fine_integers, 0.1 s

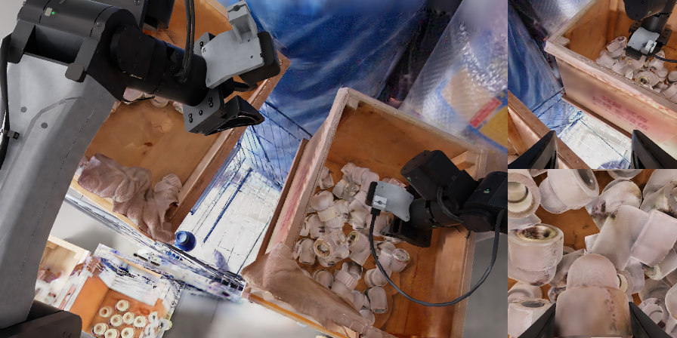R 262 -105 -4, 11 30 -95, 94 -34 0, 42. L 340 175 312, 18 -71 -68, -98 -16 -8, 49. Camera 62 178 704, 42 -1 -91, -1 -100 1
26196,-10517,-400,-23998,-16746,-3980,4239,34013,17504,31240,18934,-16622,9088,4911

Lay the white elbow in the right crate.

26094,-10518,-605,-23985,-16766,-3899,3160,34011,17505,31239,18936,-16619,9086,4940
